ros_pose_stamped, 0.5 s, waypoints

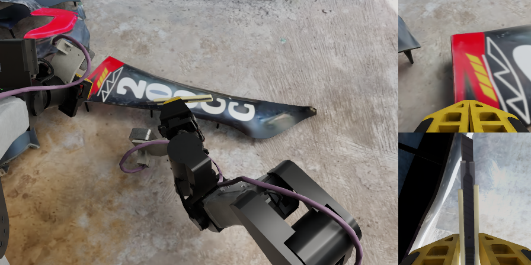R 409 -19 109, 98 12 -18, 12 36 92, 15. L 472 169 82, 58 -47 -67, -59 -81 5, 0. Camera 4 11 856, 42 -9 -91, -4 -100 8
right_pose: {position: {x: 0.4088, y: -0.0193, z: 0.1091}, orientation: {x: 0.400, y: 0.655, z: 0.397, w: 0.503}}
right_gripper: {position: 0.0151}
left_pose: {position: {x: 0.4724, y: 0.1691, z: 0.0820}, orientation: {x: 0.871, y: -0.272, z: 0.380, w: 0.150}}
left_gripper: {position: 0.0000}

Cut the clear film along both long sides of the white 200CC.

right_pose: {position: {x: 0.4073, y: -0.0341, z: 0.1100}, orientation: {x: 0.407, y: 0.652, z: 0.388, w: 0.509}}
right_gripper: {position: 0.0000}
left_pose: {position: {x: 0.4581, y: 0.1730, z: 0.0562}, orientation: {x: 0.894, y: -0.260, z: 0.334, w: 0.145}}
